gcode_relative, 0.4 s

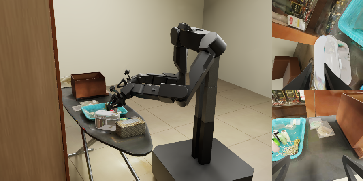R 449 -239 107, 93 -2 -36, -3 -100 -2, 99. L 620 102 126, 86 14 -49, -36 -52 -78, 23. Camera 1033 1686 823, -32 -88 -34, -94 34 0

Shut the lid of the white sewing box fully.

T2 G91 G1 X-44.9 Y-7.3 Z24.4 A0.3 B2.2 C-0.1 S23.9
